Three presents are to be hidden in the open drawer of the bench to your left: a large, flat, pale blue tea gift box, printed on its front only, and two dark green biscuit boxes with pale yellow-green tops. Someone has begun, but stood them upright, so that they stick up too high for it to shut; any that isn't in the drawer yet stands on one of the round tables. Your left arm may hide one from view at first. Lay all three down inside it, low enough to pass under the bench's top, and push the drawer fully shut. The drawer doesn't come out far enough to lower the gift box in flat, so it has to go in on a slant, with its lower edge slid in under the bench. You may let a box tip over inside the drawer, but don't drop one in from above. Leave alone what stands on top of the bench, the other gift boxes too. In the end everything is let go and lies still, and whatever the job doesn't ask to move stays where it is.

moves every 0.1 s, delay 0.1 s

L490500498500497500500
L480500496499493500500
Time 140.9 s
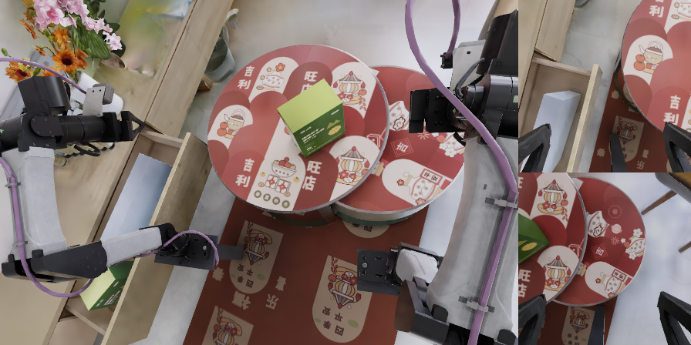C565 R542636315505588548600500490090 L366635337506589545599499488090

L455501490499484500500
L436501485498478500500
L423501475497473499500
L423501468497473498500
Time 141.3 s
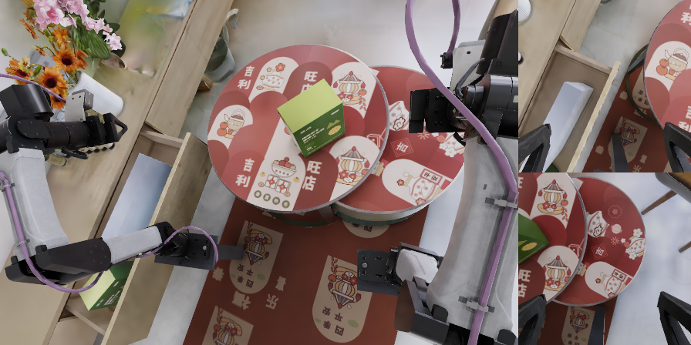C565 R542636315505588548600500490090 L349635334496589545600500510090

L427501460498473497500
L431499455498474497500
L438499447499474497500
L443498442499475497500
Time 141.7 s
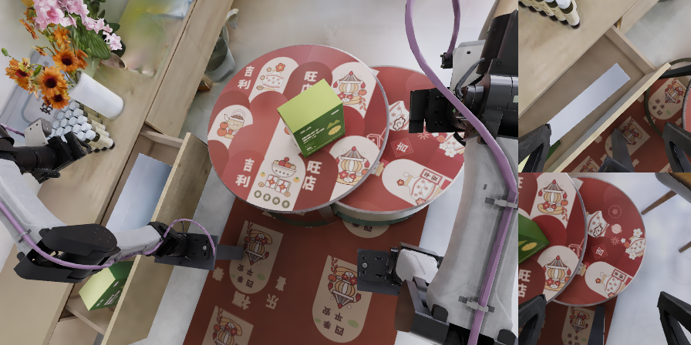C565 R542636315505588548600500490090 L321636319481590538589499546090

L451499435500475497500
L457499431500475497500
L467499427501475497500
L473499424501475497500
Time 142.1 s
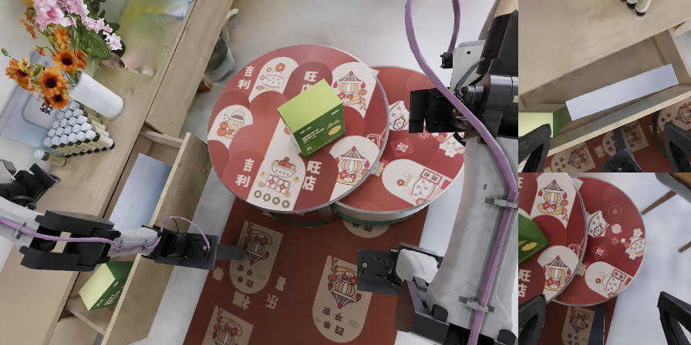C565 R542636315505588548600500490090 L302637294470591528567499574090

L482498429502477497500
L487498435502480497500
L493498456503487497500
L496499472503492498500
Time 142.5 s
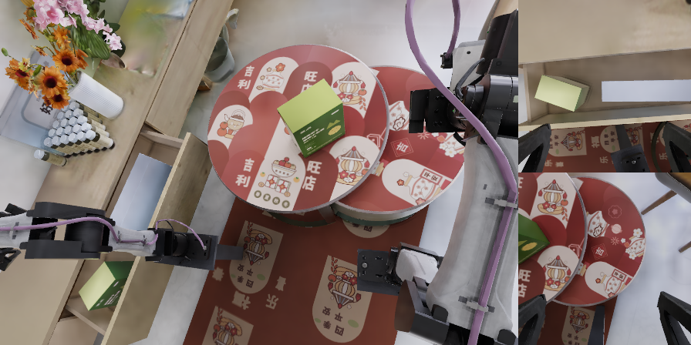C565 R542636315505588548600500490090 L295637267465592518541498591090

L500499490503498499500
L502498499
L502497502
L502497503
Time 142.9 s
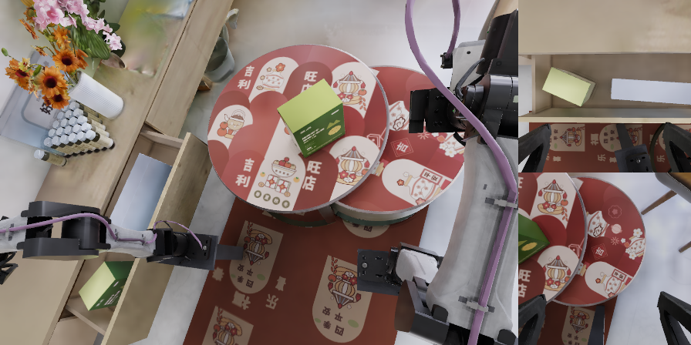C565 R542636315505588548600500490090 L294637261464592516536498593090

L502498503
L502498502
L502499502
L501499501
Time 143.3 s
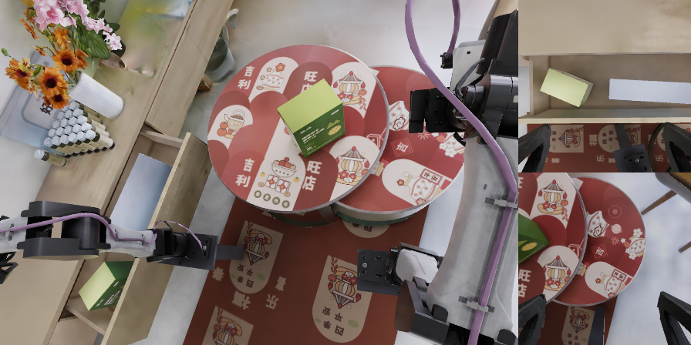C565 R542636315505588548600500490090 L294636262464592518537496593090

hold
hold
hold
hold
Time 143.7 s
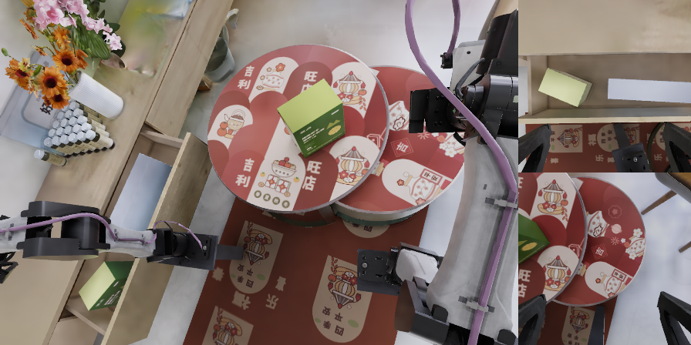C565 R542636315505588548600500490090 L295636262465592519537495593090

hold
L497508496499495498500
L494515492499491496500
L487535482498479490500
L481553472496468485500
L476567464494459482500
L474570460493454482500
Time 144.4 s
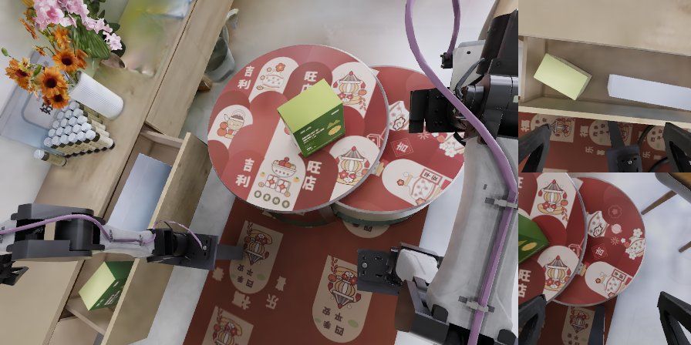C565 R542636315505588548600500490090 L292647258473595513520492598090

L474568457492451483500
L474567456491450484500
L476568457490450483500
L477566458490450483500
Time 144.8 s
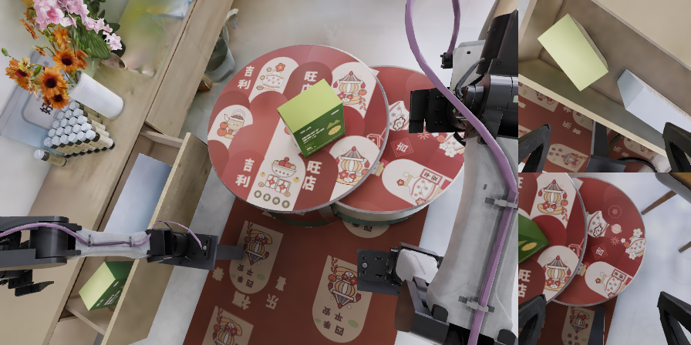C565 R542636315505588548600500490090 L284670247492600502475496597090

L478562462490456486500
L483560466490462489500
L492556475491473492500
L496552482492482495500
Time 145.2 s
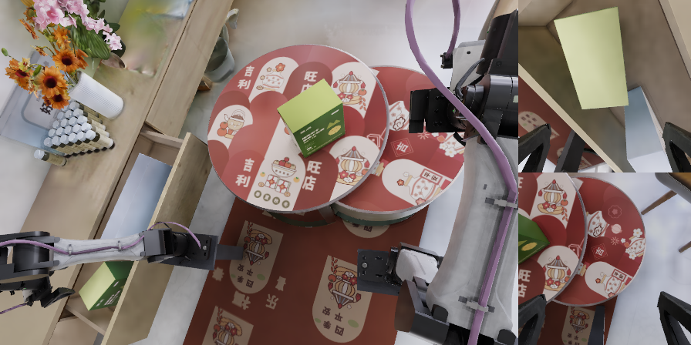C565 R542636315505588548600500490090 L278693236510599498439508579090

L498543487493490498500
L501540490494494498500
L504532491495496498500
L506525492495497497500
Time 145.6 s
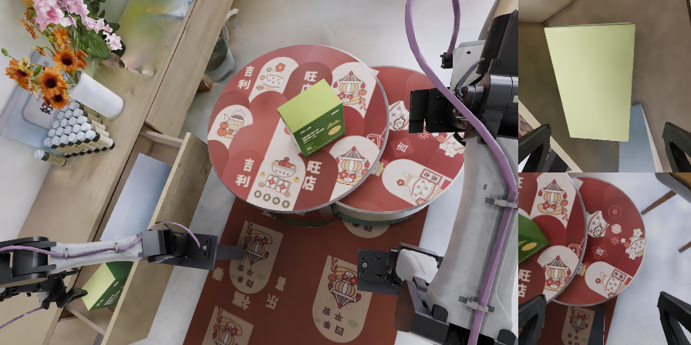C565 R542636315505588548600500490090 L275706234511599497431510572090

L507516493496498497500
L508510494496498497500
L510508495496498496500
L512508495496498495500
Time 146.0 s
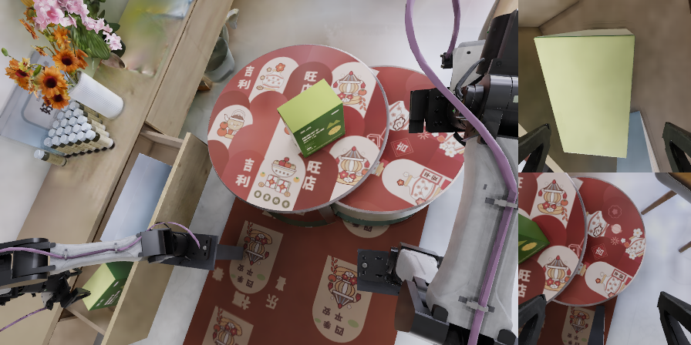C565 R542636315505588548600500490090 L274709233509599496430509571090

L513508496497498494500
L513508496497499494500
L512507496497499495500
L510505497498499496500
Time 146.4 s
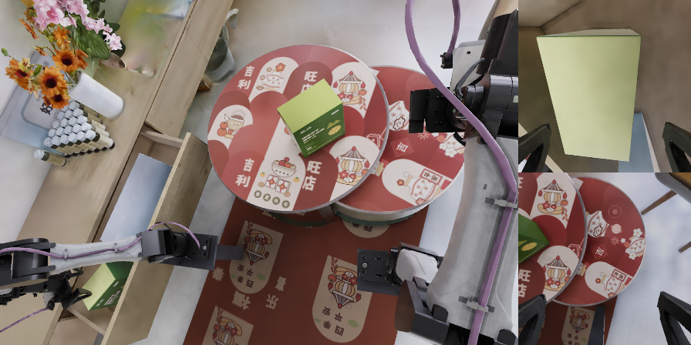C565 R542636315505588548600500490090 L275710232511599495430512571090

L505501498
hold
hold
hold
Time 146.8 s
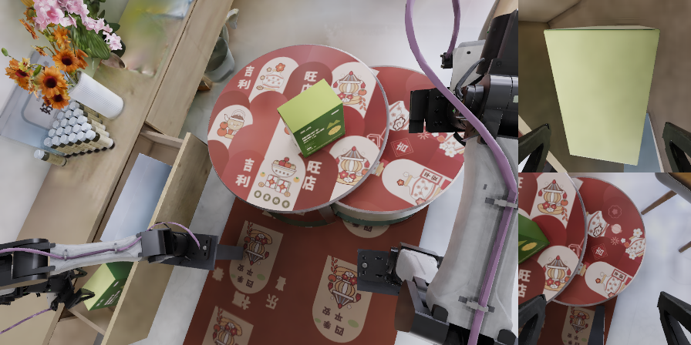C565 R542636315505588548600500490090 L277711231514599493430515570090

hold
hold
hold
L498499501
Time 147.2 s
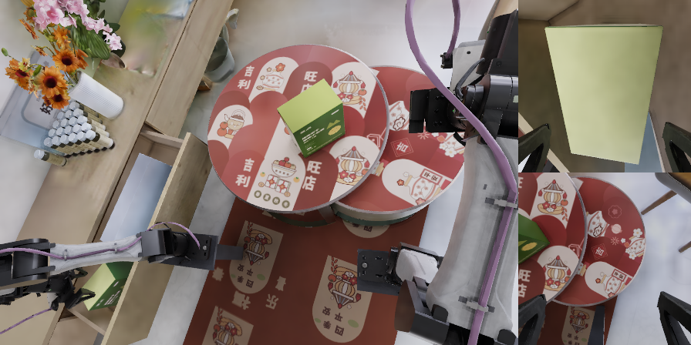C565 R542636315505588548600500490090 L278711231514599493430515570090

L498499501
L498499500
L498499500
L499505500
L500510499
L501515498
L502519496
L506516494
L509512493
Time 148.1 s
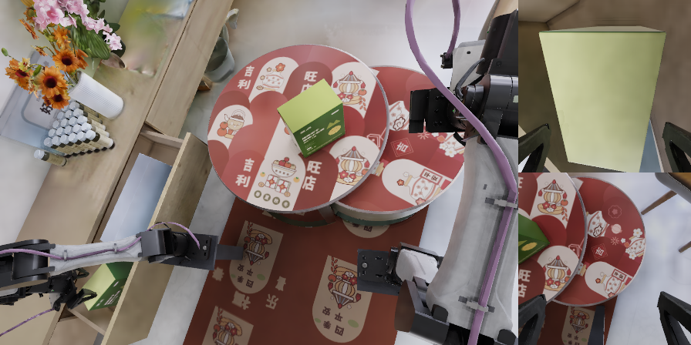C565 R542636315505588548600500490090 L278714231514599493429515569090

L508510494502501503500
L506510495505501505500
L503508497507501508500
L501505497508501510500
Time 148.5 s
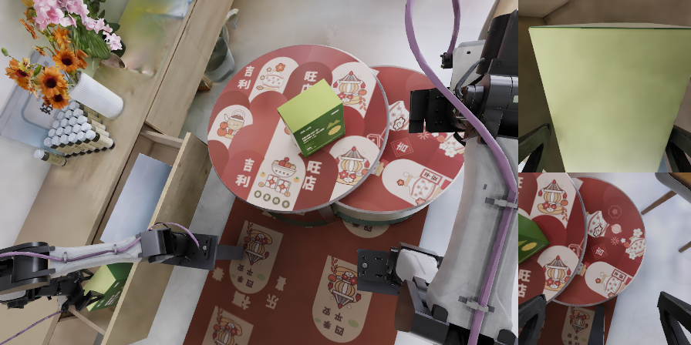C565 R542636315505588548600500490090 L280719229514599496428512569090

L498508500507502510500
L493511503506502510500
L491511504503502508500
L492512504502502506500
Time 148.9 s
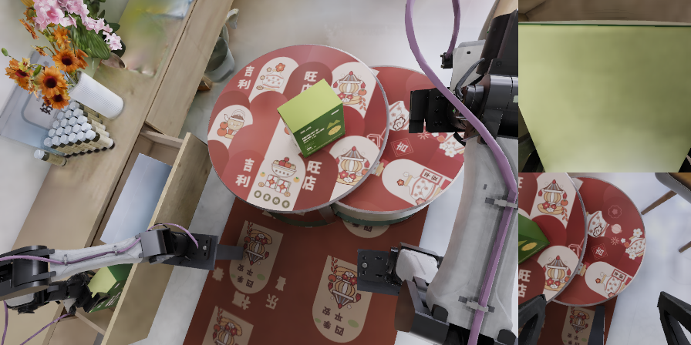C565 R542636315505588548600500490090 L281723229507600503428503569090

L495509502501502504500
L498508502500502503500
L500506502
L501505502
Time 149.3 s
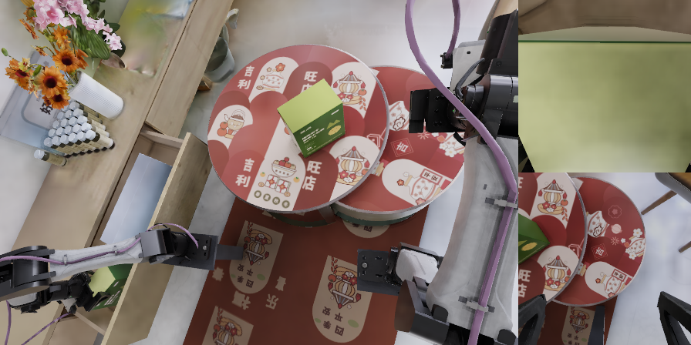C565 R542636315505588548600500490090 L279725230504600504428500569090

L501504502
L501503502
L501503502
hold
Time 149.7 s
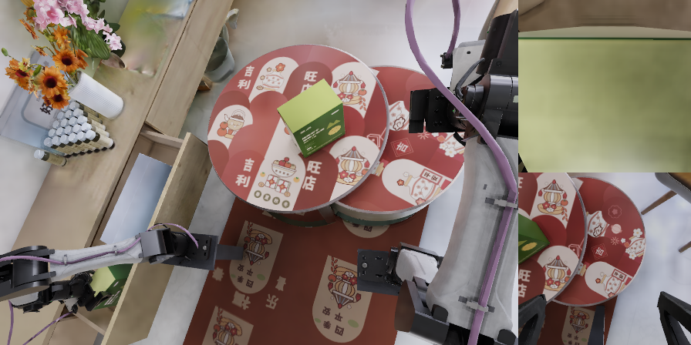C565 R542636315505588548600500490090 L279725230503600504428500569090

L500500502501501500460
L500500501501500500460
L501499501500500500460
L501499501500500500460
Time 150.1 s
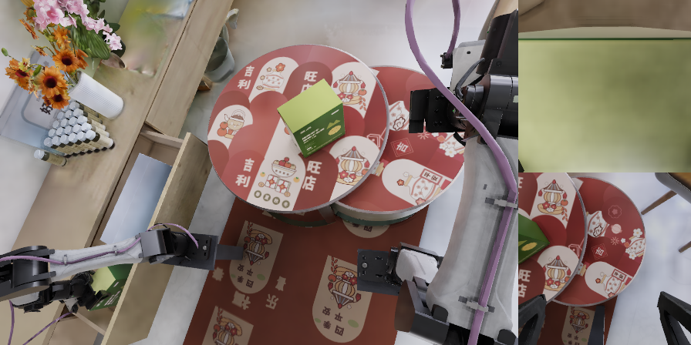C565 R542636315505588548600500490090 L279726230502600504428499570079

L501499501500500500460
L501499500500500500460
L501492500
L500485500
L499474498503497503490
L497464496505495507490
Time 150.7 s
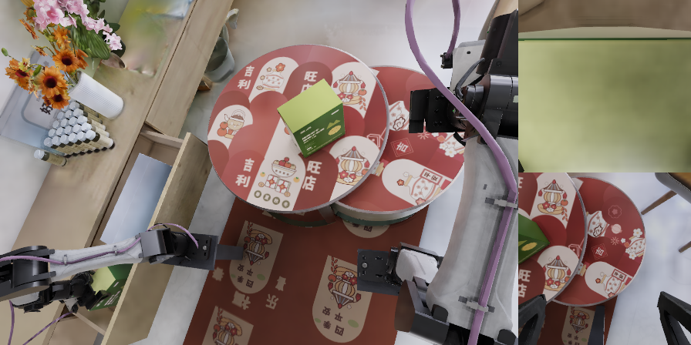C565 R542636315505588548600500490090 L279726230503600504429499570079

L494462493508491513490
L488464489510488519490
L483471488511486523490
L478476489512486525490
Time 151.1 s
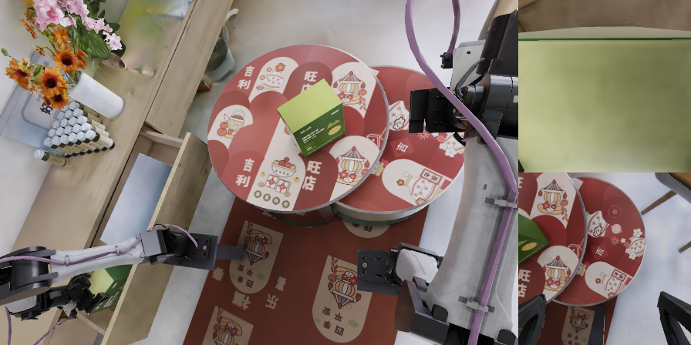C565 R542636315505588548600500490090 L282721228496599511424490564079

L475477490513486526490
L470474490513486528490
L467471488512486530490
L466468487512486531490
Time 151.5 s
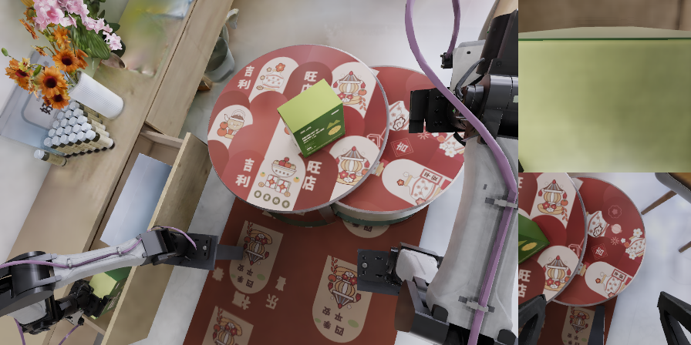C565 R542636315505588548600500490090 L282721226479596521418471550080

L465467487512486532490
L465466487512486532490
L466466488509489529490
L466465489506493526490
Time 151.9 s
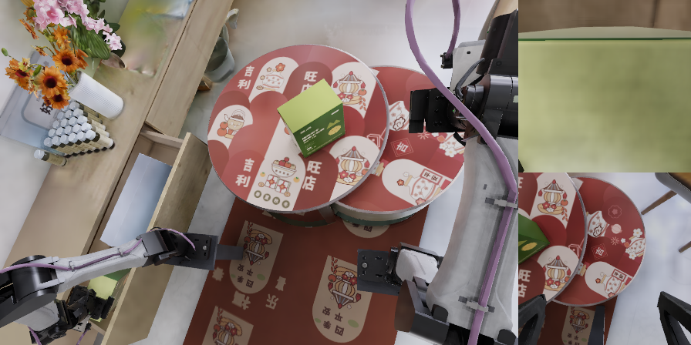C565 R542636315505588548600500490090 L281721223459588526418453532080

L467464491503496522490
L470465492501499519490
L474467493501500516490
L477468494500500514490
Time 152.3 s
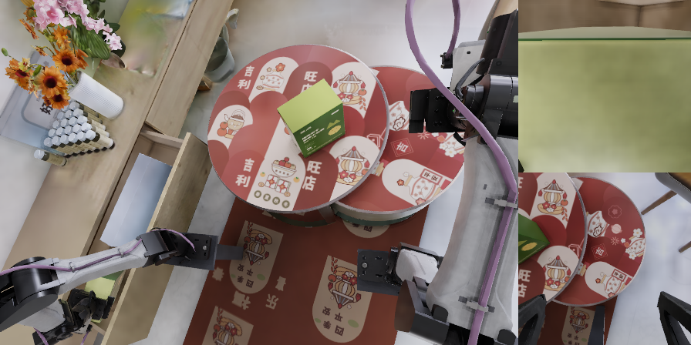C565 R542636315505588548600500490090 L279720222451583526421445526080

L478469494500500513490
L480472494500500512490
L484480496500501509490
L490490497500501505490
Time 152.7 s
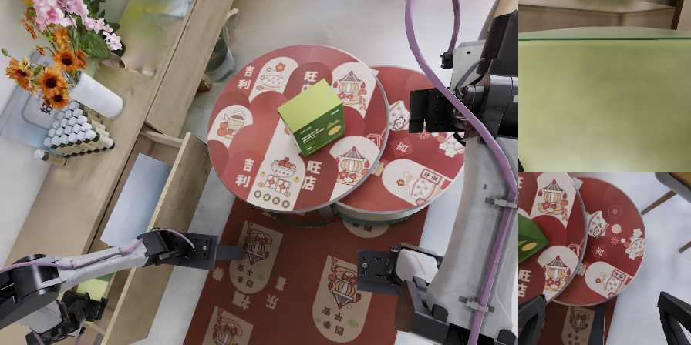C565 R542636315505588548600500490090 L275714221444578526426438525080

L494496498
L497499499
hold
hold
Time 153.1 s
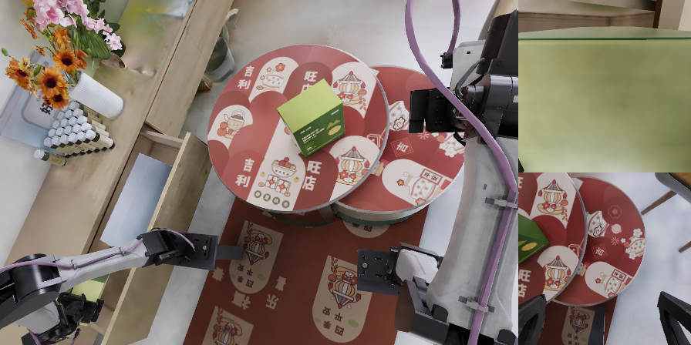C565 R542636315505588548600500490090 L273712221441576526428436526080

hold
L497505501
L494508503
L489515505
L485523507
L483531511
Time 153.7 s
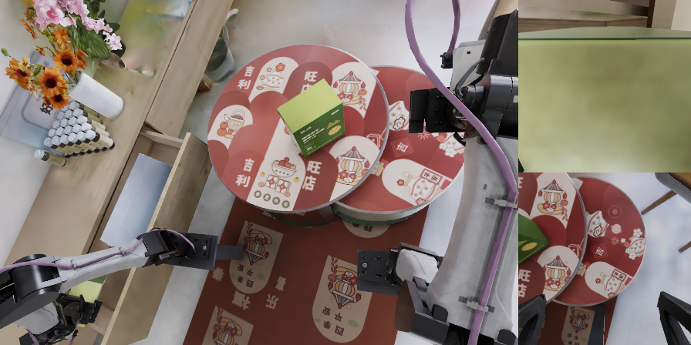C565 R542636315505588548600500490090 L270712220439575525429434526080

L483534513
L485532511
L486530507
L491527502498498499490
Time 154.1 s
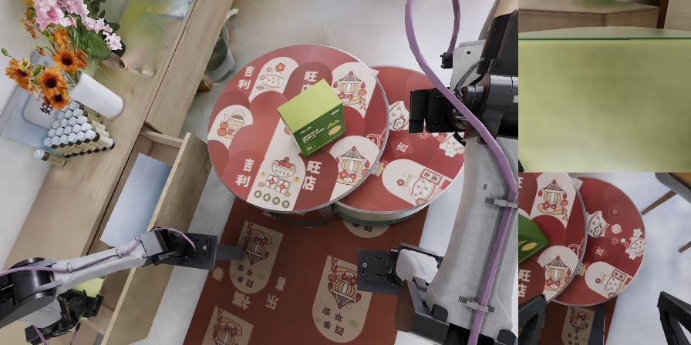C565 R542636315505588548600500490090 L265719224440575528429434525080

L496527500498498498490
L500524499498498498490
L502522500498499497490
L502518500498499497490
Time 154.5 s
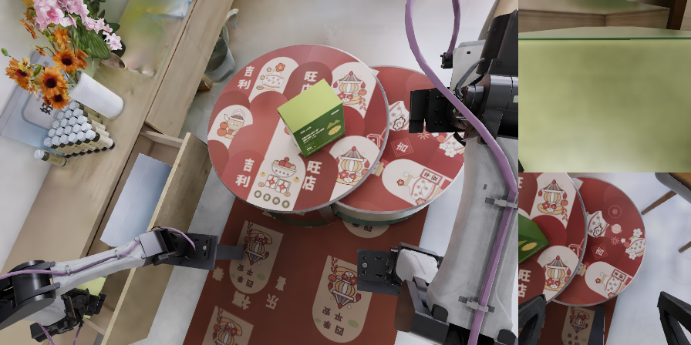C565 R542636315505588548600500490090 L263723224439574528430433525080

L502516500498499497490
L503515500498499497490
L503515500498499497490
L503515501498499497490
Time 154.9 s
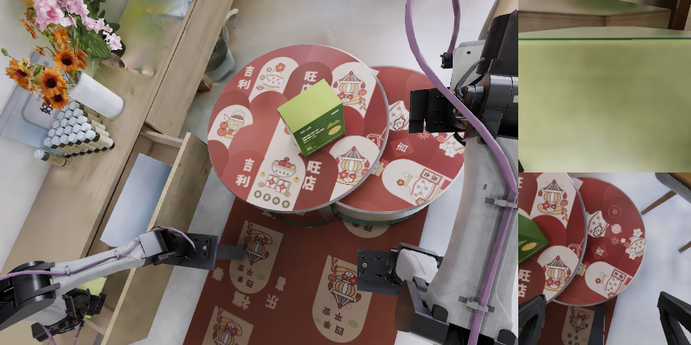C565 R542636315505588548600500490090 L262724224439574528430433525080

L504515501498499496490
L504513501498499496490
L503509502
L502504501
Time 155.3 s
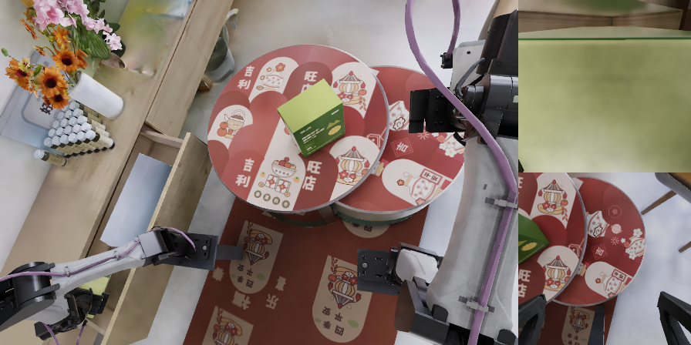C565 R542636315505588548600500490090 L263727224440576526428435525080

hold
hold
hold
L502501501
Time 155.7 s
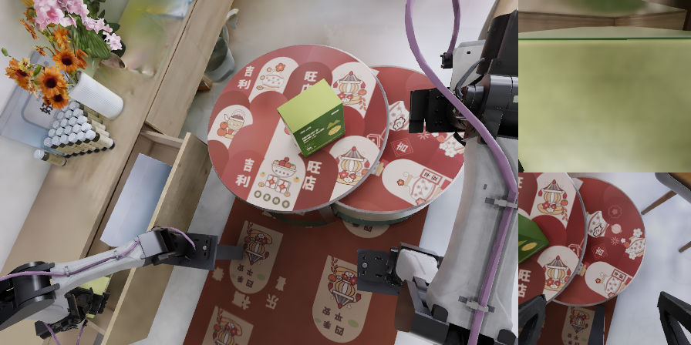C565 R542636315505588548600500490090 L263728224441577525428436526080

L502500501
L502500501
L502501501
L502501501
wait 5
L500499500501500501514
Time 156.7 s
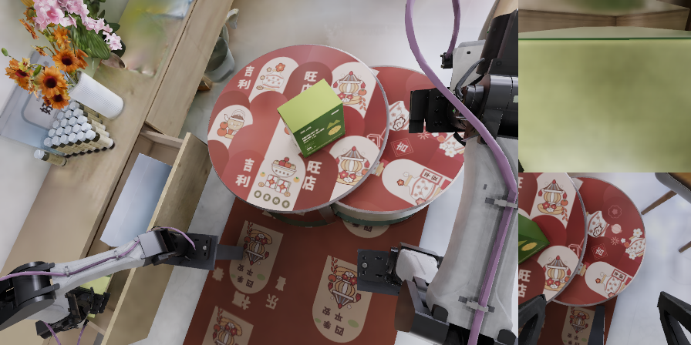C565 R542636315505588548600500490090 L263728224441577525428436525080

L500499500501500500511
L500499500500500500510
hold
hold
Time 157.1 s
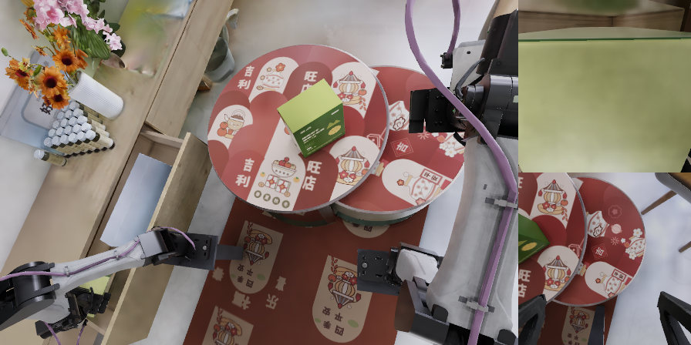C565 R542636315505588548600500490090 L263727224440576526429435526089

L502501500
L506503498
L511504496
L517500494
L523496492
L525485490
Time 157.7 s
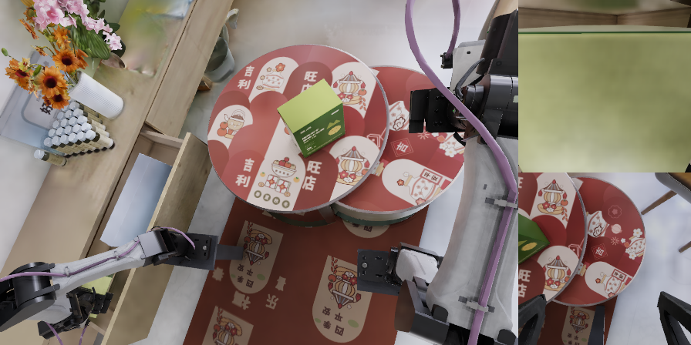C565 R542636315505588548600500490090 L265729224441577526428436525089

L524475489
L524461490499503502500
L526453492499504501500
L526450508492517498500
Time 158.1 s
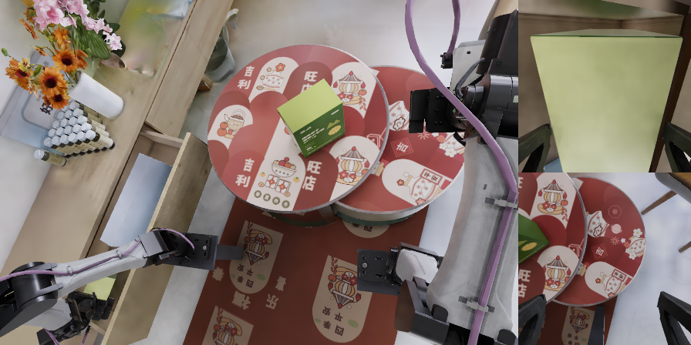C565 R542636315505588548600500490090 L272721220440576524428435525089

L527452524485529494500
L527459538479539490500
L525464543475545488500
L525466542472547487500
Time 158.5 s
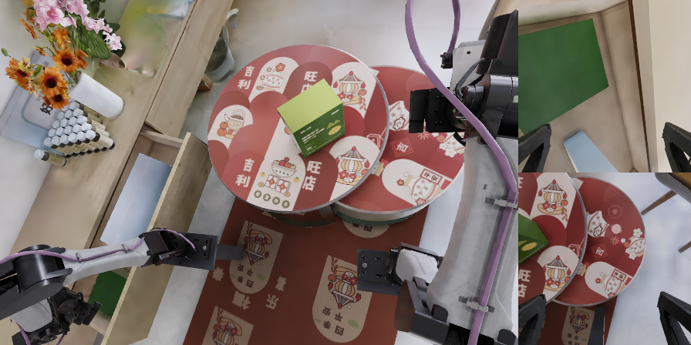C565 R542636315505588548600500490090 L276703225446580527438441552089

L528466538471547486500
L530468536471548487500
L531470535471549488500
L533477536473552489500
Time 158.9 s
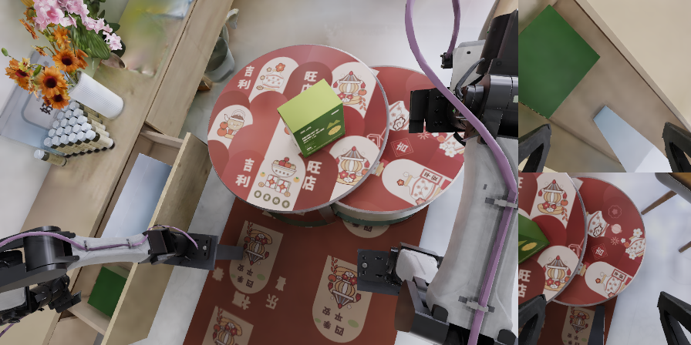C565 R542636315505588548600500490090 L278690239464590525470464588089

L534482536475555490500
L534489536478558492500
L533493535481560493500
L531495535483561495500
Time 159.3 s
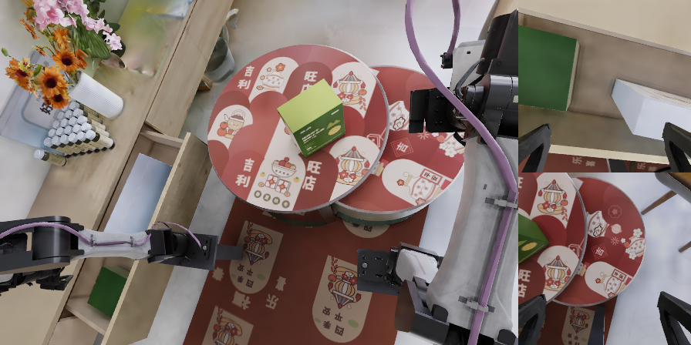C565 R542636315505588548600500490090 L283685255481596519522485597089

L530496535485562495500
L530496535486562496500
L530497535486562495500
L529498535486562496500
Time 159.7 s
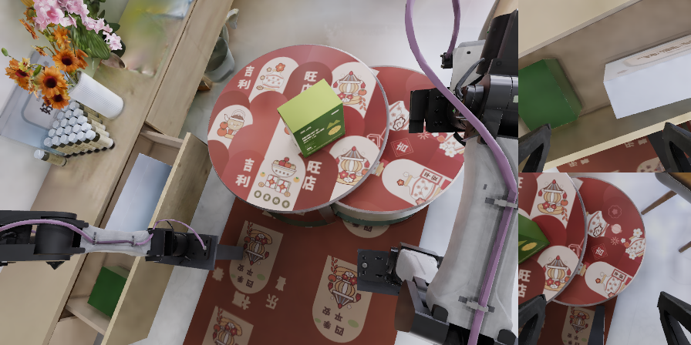C565 R542636315505588548600500490090 L289684270493599514574496567089

L529500535486563495500
L528506533488562496500
L527513531490561496500
L524519524492552496500
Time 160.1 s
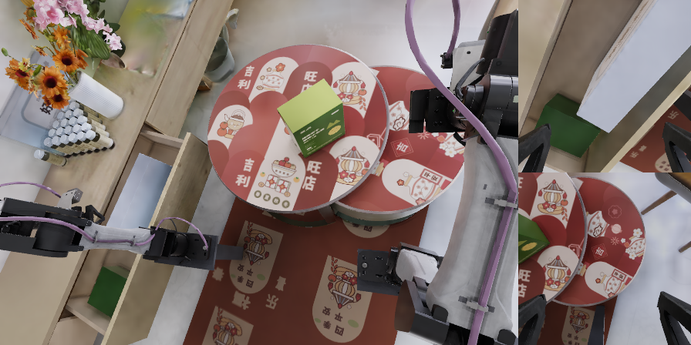C565 R542636315505588548600500490090 L296685286500600506600500510089

L522524519493545495500
L517522510494533495500
L512518505495524495500
L509512499495514496500
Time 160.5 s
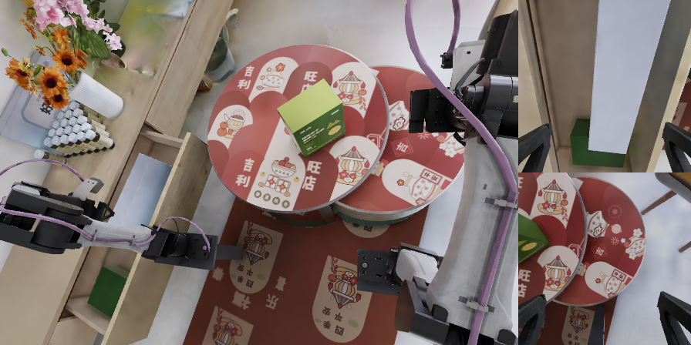C565 R542636315505588548600500490090 L301689295502600503594499467089

L508508496495508496500
L509507494495505496500
L510507493496503495500
L510507493496503495500
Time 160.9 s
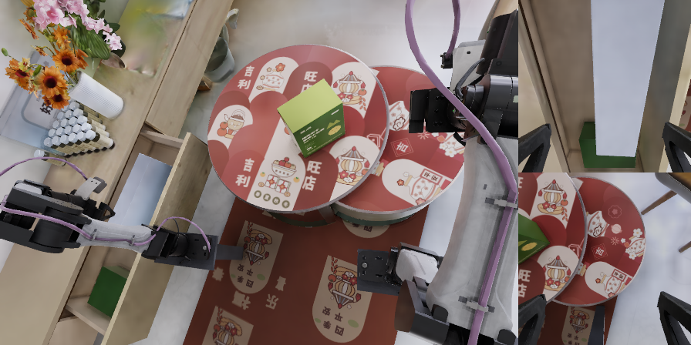C565 R542636315505588548600500490090 L301690296501600502592500460089

L510507493496502495500
L509506494496501495500
L508504495496501496500
L506502497498500497500
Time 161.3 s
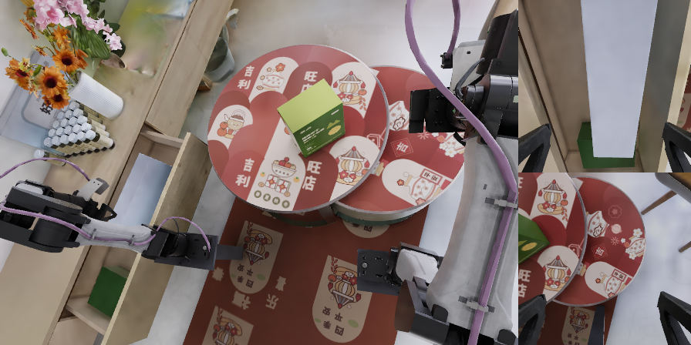C565 R542636315505588548600500490090 L303692295504600500591496458089

L504500498
L502500499
hold
hold
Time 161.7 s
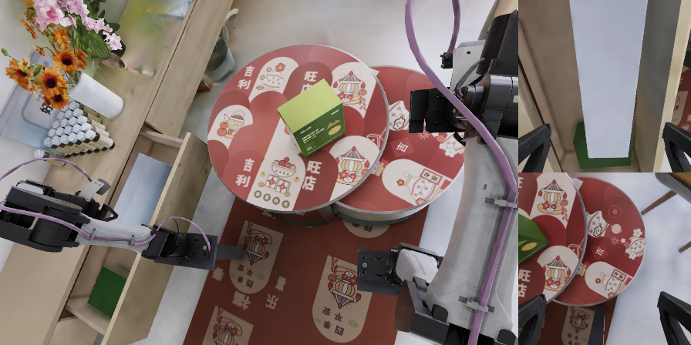C565 R542636315505588548600500490090 L304692294506600498591494458089

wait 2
L505505510
L510511519
L514515527
L512517530501499502500
